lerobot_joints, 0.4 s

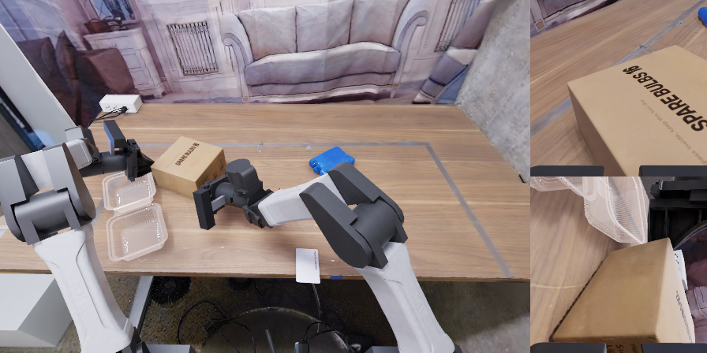R joints 43 134 83 32 -18 -76, 459 191 52, 45 84 -31, 43 10 90, 0. L joints 28 135 104 -32 69 64, 517 357 56, 58 -75 -32, -80 -60 -4, 0. Camera -62 24 622, 69 1 -72, 1 -100 -1
{"right_j1.pos": 42.7, "right_j2.pos": 134.2, "right_j3.pos": 83.3, "right_j4.pos": 32.0, "right_j5.pos": -18.4, "right_j6.pos": -76.3, "right_grip.pos": 0, "left_j1.pos": 27.6, "left_j2.pos": 134.8, "left_j3.pos": 103.7, "left_j4.pos": -31.9, "left_j5.pos": 68.6, "left_j6.pos": 63.6, "left_grip.pos": 0}

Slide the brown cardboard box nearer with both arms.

{"right_j1.pos": 41.0, "right_j2.pos": 121.3, "right_j3.pos": 62.7, "right_j4.pos": 38.7, "right_j5.pos": -20.3, "right_j6.pos": -76.4, "right_grip.pos": 0, "left_j1.pos": 20.7, "left_j2.pos": 123.3, "left_j3.pos": 85.3, "left_j4.pos": -27.6, "left_j5.pos": 70.1, "left_j6.pos": 69.8, "left_grip.pos": 0}
